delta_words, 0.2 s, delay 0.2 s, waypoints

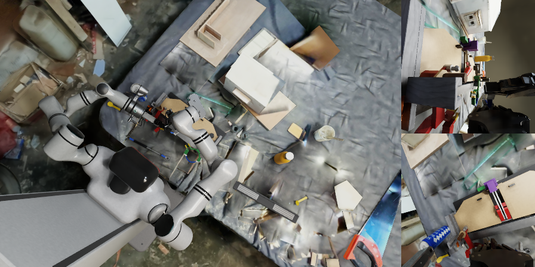R -131 1165 266, -27 94 19, 45 30 -84, 12. L -141 1174 223, 82 33 -47, 27 -94 -20, 9. Camera 1321, 0 98 17, 100 0 0

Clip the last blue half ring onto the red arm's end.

R right 8 up 25 near 3 tipaway 0 close 1 L left 10 up 6 away 7 tipaway 0 close 9
